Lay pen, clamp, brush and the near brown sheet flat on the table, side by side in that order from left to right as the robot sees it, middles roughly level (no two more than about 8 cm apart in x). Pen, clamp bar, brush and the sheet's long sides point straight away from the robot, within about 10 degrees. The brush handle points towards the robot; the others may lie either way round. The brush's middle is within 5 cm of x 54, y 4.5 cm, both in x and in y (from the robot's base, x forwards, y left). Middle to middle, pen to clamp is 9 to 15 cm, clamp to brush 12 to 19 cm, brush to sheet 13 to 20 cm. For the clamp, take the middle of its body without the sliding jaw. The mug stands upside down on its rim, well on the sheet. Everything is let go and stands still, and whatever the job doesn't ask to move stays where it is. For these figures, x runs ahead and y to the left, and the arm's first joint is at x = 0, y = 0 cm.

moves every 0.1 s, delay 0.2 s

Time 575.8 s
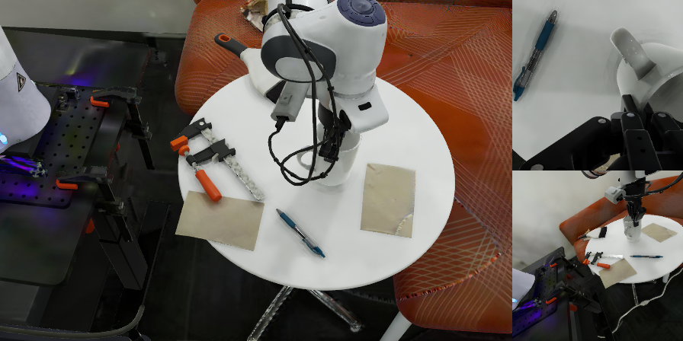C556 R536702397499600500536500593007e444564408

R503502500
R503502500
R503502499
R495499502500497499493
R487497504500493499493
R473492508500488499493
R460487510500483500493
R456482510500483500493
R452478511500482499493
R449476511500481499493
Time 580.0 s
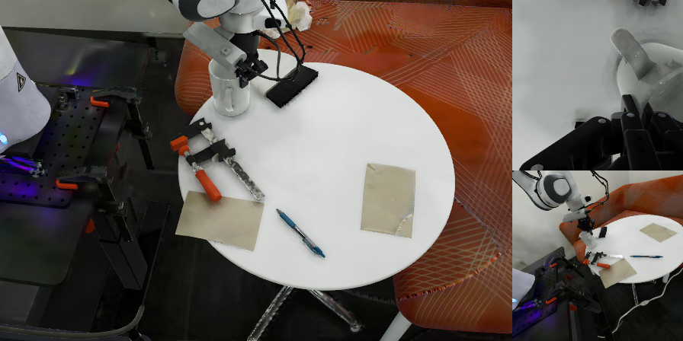C556 R492708451499600500429499570007e432551422

R502501500
hold
hold
hold
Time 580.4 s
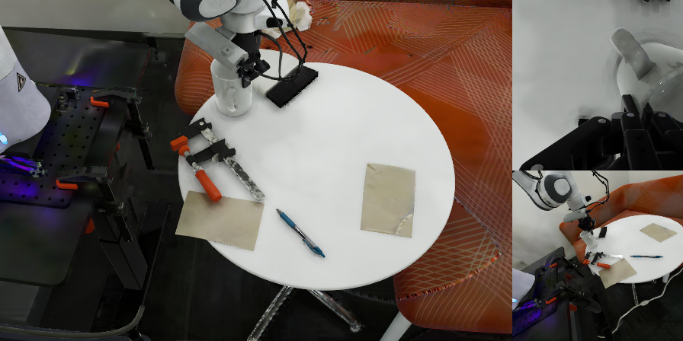C556 R494708451500600500429500570007e433551423

hold
hold
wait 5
R500501500501500500538
R500501500501500500538
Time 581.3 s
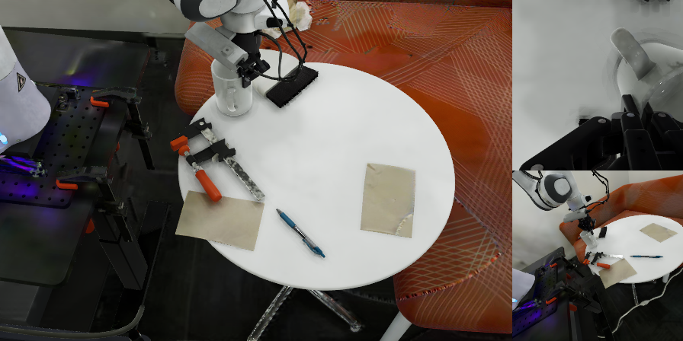C556 R494708451500600500429500571007e433551423

R499501500500500500535
R498501500500500501526
R498500499500500501517
R499499499500500501509
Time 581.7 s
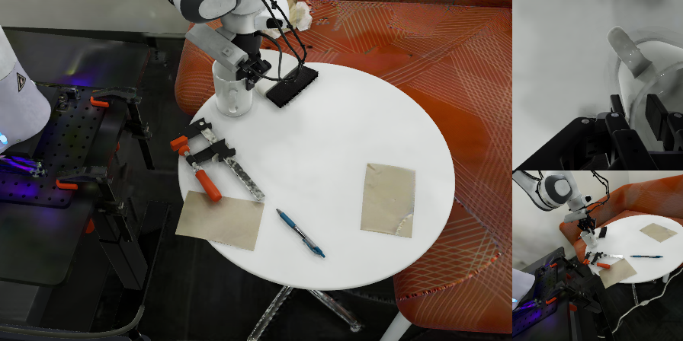C556 R494709452500600500429500571031e433551423

hold
hold
hold
hold
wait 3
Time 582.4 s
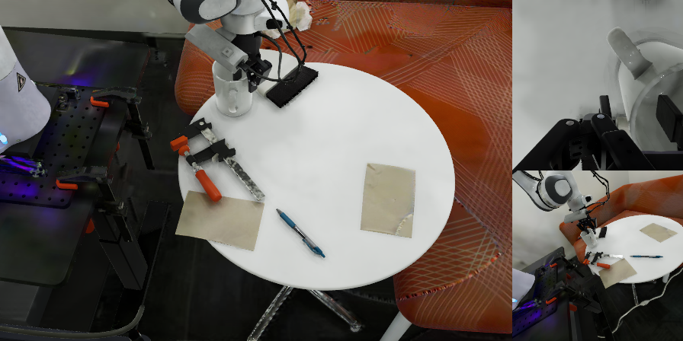C556 R494709451500600500429500571045e433551423

R499490501
R499481501
R500465500
R499451498
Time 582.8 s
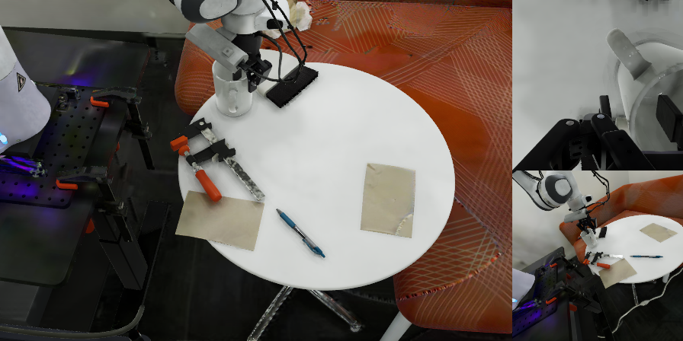C556 R494708452499600500430499571045e433551422

R492452488499501499500
R483458477499502499500
R472475465499504499500
R464488458499505499500
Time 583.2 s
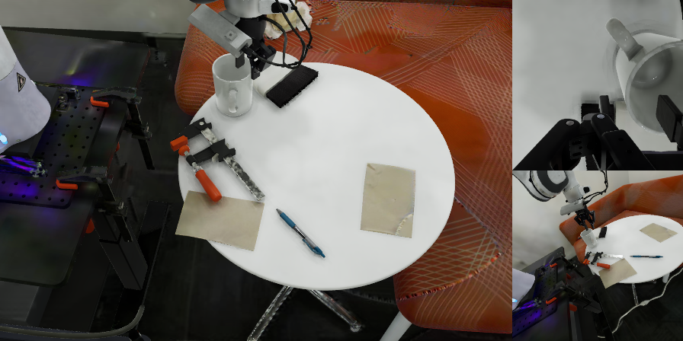C556 R495698452499600501430499572045e426546421

R462497455499506499500
R471498468500505498500
R474502469500505498500
R475504468500506497500
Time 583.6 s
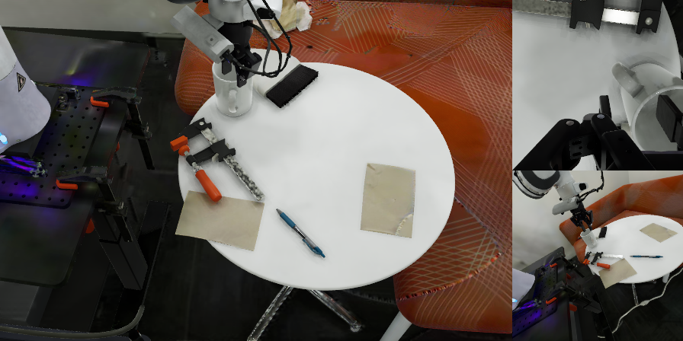C556 R487695441498600500435499576045e419541418

R473507464500507497500
R475518466501508497500
R478527470500508497500
R482535475500507497500
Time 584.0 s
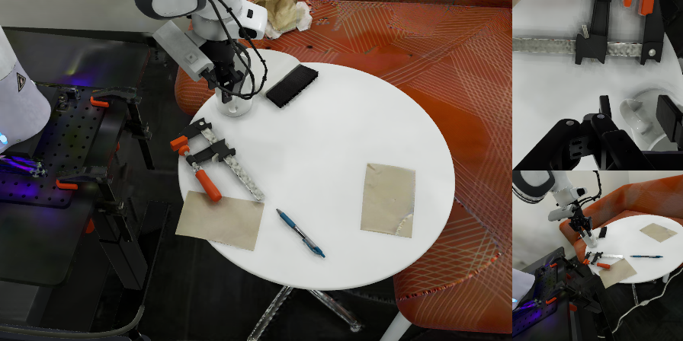C556 R481697432497600500440499580045e417540416

R488530485500505498500
R490532491501505498500
R493530495500505498500
R494529495500505498500
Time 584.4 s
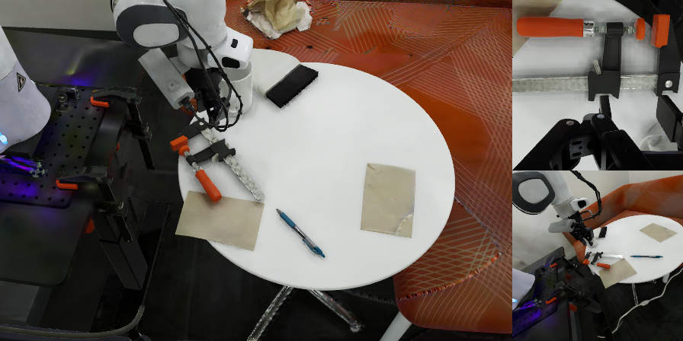C556 R475705423498600500445499584045e421542414

R494527495500505498500
R496523496500504498500
R499516497500503498500
R501513498499502498500
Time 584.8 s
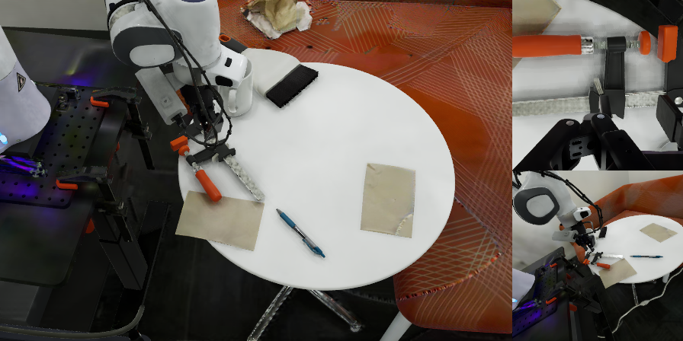C556 R472713421498600500449499586045e428547414

R502511498499502497500
R502511498499502497500
R501511499500502498500
R501512498
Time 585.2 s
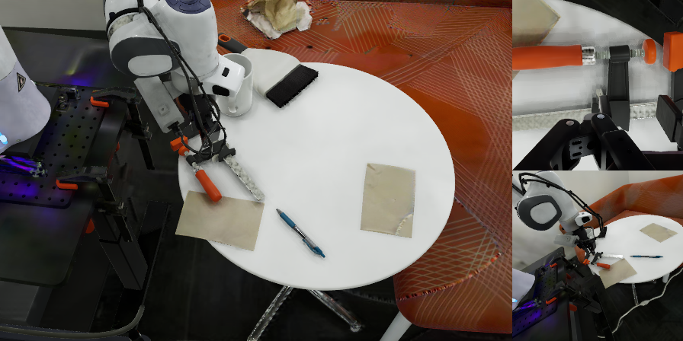C556 R471716420498600500451499587045e431550414

R502511498
R502508498500502498500
R503505498500502497500
R503502499500501497500
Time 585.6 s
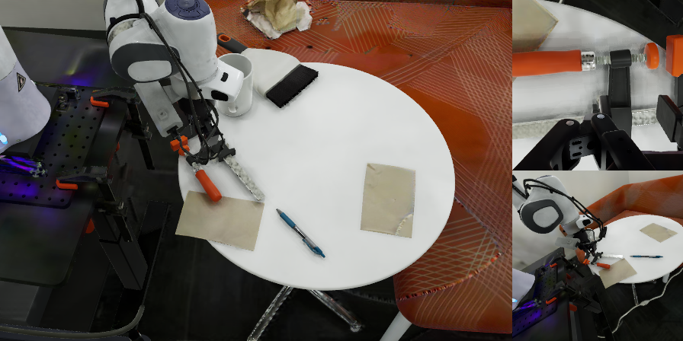C556 R471719419498600500452498588045e434551414

R503501500
R502501500
R502501500
R502501500
